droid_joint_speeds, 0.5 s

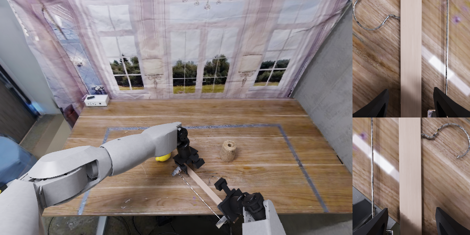R joints 21 6 -1 113 63 -42 67, 390 -141 39, 33 26 -91, 64 -77 1, 53. L joints 57 24 -89 -66 -3 -11 69, 543 -7 42, -31 -27 -91, -65 76 -1, 52. Torso joints -100. Base. Camera 157 59 814, 68 0 -73, 0 -100 0

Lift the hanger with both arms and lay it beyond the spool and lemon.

[-0.03, -0.03, 0.04, -0.09, -0.09, 0.00, -0.11, 0.40, -0.04, -0.03, -0.02, 0.04, -0.02, 0.00, -0.04, 0.41, 0.000, 0.000, 0.000, 0.000]
